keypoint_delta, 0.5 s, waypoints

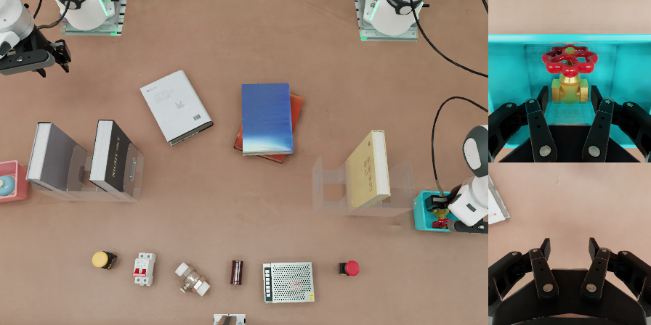R -510 836 534, 0 100 0, -97 0 -23, 59. L 565 1018 194, 0 100 -1, -100 0 6, 60. Camera 1045, 0 95 31, 100 0 0

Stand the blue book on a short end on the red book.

R564516502523491511516505505 L488409520496500505496502503
